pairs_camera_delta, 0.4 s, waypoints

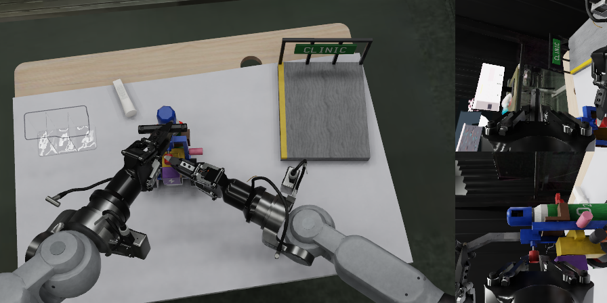R -109 17 1182, -89 -43 15, -1 35 94, 16. L -100 -40 1077, 46 -70 54, 7 64 77, 15. Camera 1270, 0 -35 -94

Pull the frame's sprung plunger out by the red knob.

R: position x=-1 y=+1 z=-1 rotation rx=+0.0 ry=-0.1 rz=-0.1 grip=+15 | L: position x=+0 y=+0 z=+0 grip=-15
